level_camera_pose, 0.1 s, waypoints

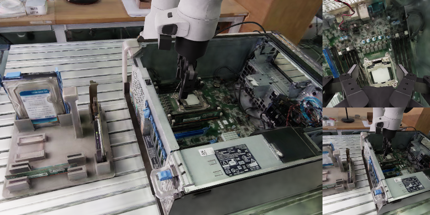R 101 392 479, 0 100 0, -4 0 100, 70. Camera 485, 8 71 70, 99 -12 0
R525598370500600500496500600070

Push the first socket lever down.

R530602370500600500496500600070
